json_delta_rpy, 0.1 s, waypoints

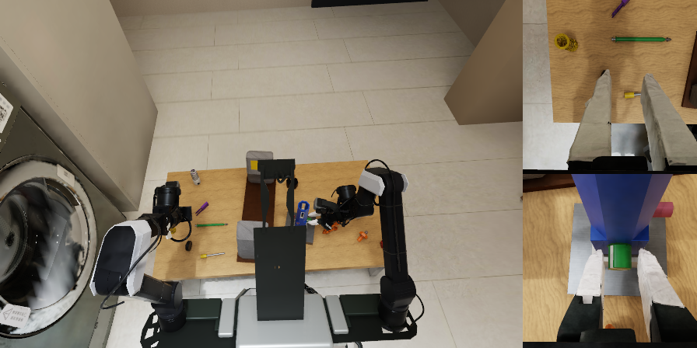R 308 -141 366, 14 78 -61, 98 -19 -2, 25. L 270 327 547, 58 1 -81, 3 -100 0, 25. Camera -189 39 1439, 56 1 -83, -3 -100 -3

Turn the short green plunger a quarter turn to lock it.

{"right": {"position": {"x": -1.8, "y": -13.0, "z": 7.5}, "rotation": {"roll": -0.2, "pitch": 0.1, "yaw": -1.2}}, "left": {"position": {"x": 0.3, "y": -0.8, "z": -0.1}, "rotation": {"roll": -0.1, "pitch": -0.2, "yaw": 0.0}, "grip": 0.24}}
